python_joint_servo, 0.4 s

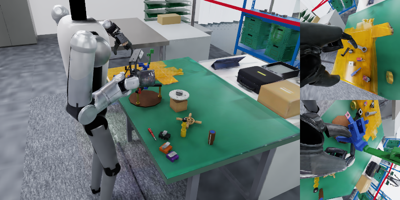R joints 9 2 23 -114 23 -2 19, 347 -78 234, 38 86 -34, 92 -40 1, 16, tips 64 135 59, 40 128 141, 26 99 68, 2 107 71, -20 113 68. L joints -28 51 -25 -99 1 -52 25, 378 342 195, -22 -21 -95, -92 36 13, 96, tips 66 -97 113, 1 -168 154, -8 -97 68, -29 -99 69, -49 -97 67. Camera -161 -1176 768, 38 77 -51, 90 -44 0
right.servo_j([0.158, 0.027, 0.402, -1.983, 0.409, -0.032, 0.338])
right.gripper.move(0.016)
right.move_thumb(0.064, 0.135, 0.059)
right.move_index(0.040, 0.128, 0.141)
right.move_middle(0.026, 0.099, 0.068)
right.move_ring(0.002, 0.107, 0.071)
right.move_little(-0.020, 0.113, 0.068)
left.servo_j([-0.495, 0.898, -0.429, -1.737, 0.010, -0.901, 0.434])
left.gripper.move(0.096)
left.move_thumb(0.066, -0.097, 0.113)
left.move_index(0.001, -0.168, 0.154)
left.move_middle(-0.008, -0.097, 0.068)
left.move_ring(-0.029, -0.099, 0.069)
left.move_little(-0.049, -0.097, 0.067)

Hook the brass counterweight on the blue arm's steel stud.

right.servo_j([0.166, 0.022, 0.420, -1.959, 0.413, -0.073, 0.304])
right.gripper.move(0.000)
right.move_thumb(0.064, 0.135, 0.060)
